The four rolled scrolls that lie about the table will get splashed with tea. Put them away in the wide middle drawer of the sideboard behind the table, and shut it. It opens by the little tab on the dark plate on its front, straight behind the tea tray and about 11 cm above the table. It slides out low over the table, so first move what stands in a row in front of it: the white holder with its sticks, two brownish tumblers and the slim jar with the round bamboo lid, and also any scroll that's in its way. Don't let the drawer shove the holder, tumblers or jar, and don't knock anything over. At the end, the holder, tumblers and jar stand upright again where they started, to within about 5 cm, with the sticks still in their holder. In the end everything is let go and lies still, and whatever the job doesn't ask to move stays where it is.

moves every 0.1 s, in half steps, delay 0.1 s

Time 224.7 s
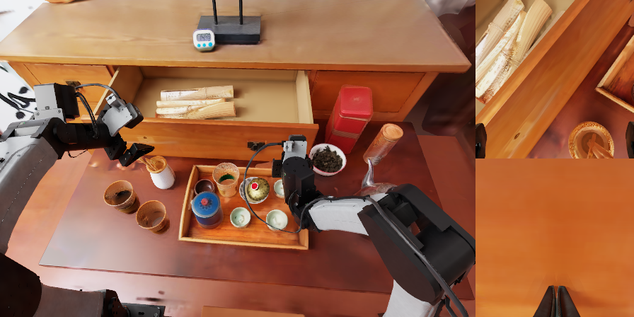C556 R536650365503523597600499497003 L437622354553564557556524421097

R503468566508496502500 L503486432507500486500
R503468568508496502500 L502496428507500486500
R504468578508496502500 L502504416505498484500
R503468568508496502500 L503492436509500488500
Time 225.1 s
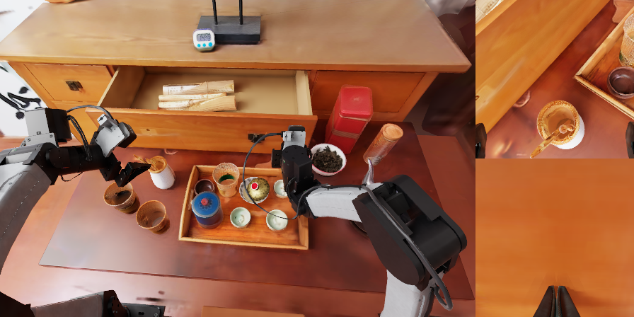C556 R536650373503523597600499497003 L436627343554562556560518422097

R503468566508494500500 L505494438509502488500
R503468568508496500500 L503504432507502486500
R504468578508496500500 L502514420505500486500
R503468566510494501500 L507502436509504490500
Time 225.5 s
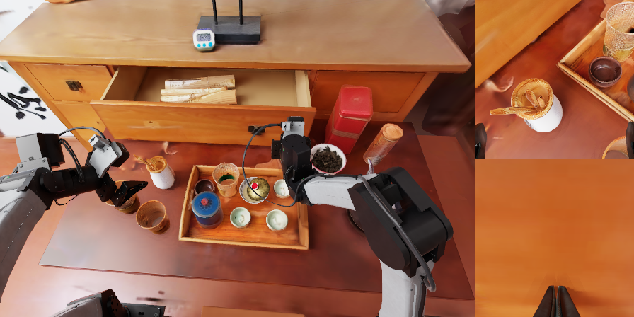C556 R537650381503523597600499497003 L434632332556561556565511424097

R505466566510494501500 L507502440512504491500
R505468568508494500500 L505510434509504490500
R506466578508496500500 L504520422507504490500
R505466566510496499500 L505508444512506493500
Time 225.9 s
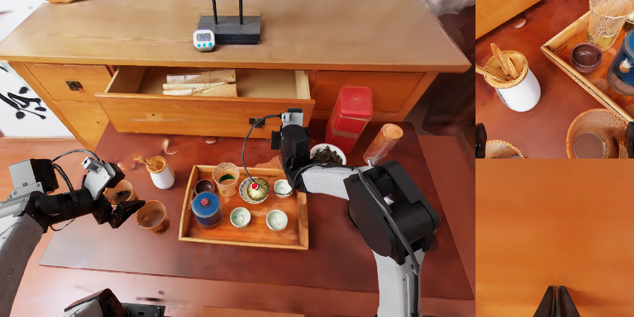C556 R537650389503523597600499497003 L433638321558560556568502427097

R505466568510496501500 L505508446516506493500
R508466574508496500500 L505514440514506493500
R508464580508496500500 L505518436514506493500
R513464589510494499500 L504510452518508497500
